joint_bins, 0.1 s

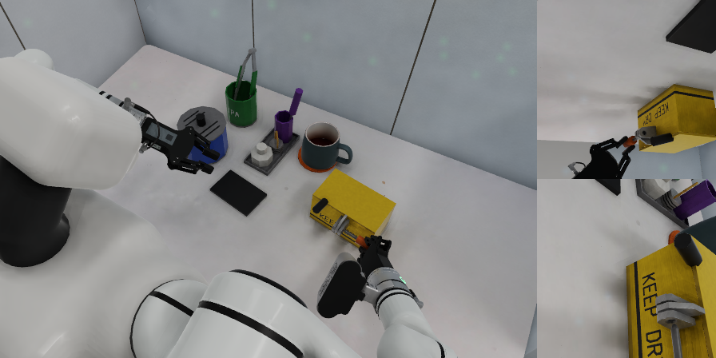R joints 7 67 -148 -93 -95 9 87, 372 -257 77, 69 39 -61, 69 -9 72, 16. L joints -10 -86 110 93 68 53 79, 318 57 199, 24 -88 -41, 97 26 0, 27. Camera -61 -293 835, 51 30 -81, 51 -86 0

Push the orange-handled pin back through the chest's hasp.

126 130 131 127 138 125 115 0 128 128 128 128 128 128 128 107
